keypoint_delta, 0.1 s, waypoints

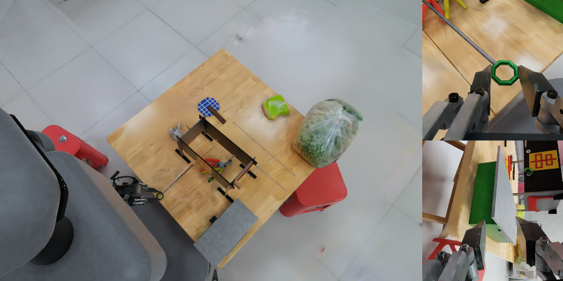R 14 1050 -96, 5 26 97, 1 -97 26, 35. L -206 1020 181, 79 62 2, 2 0 -100, 29. Camera 1111, 0 93 38, 100 0 0

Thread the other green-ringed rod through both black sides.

R501500500500505498500497501 L505495504502498529504498472
